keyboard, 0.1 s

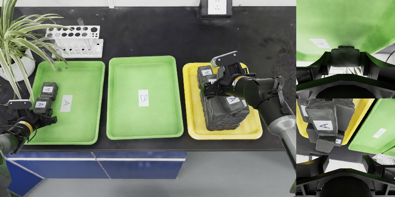R 210 660 415, -20 77 60, -94 2 -33, 80. L -403 842 399, 0 66 75, -100 2 -2, 53. Camera 896, -1 88 48, 100 1 0

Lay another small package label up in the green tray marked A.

R> s1 L> f3 w6 x40
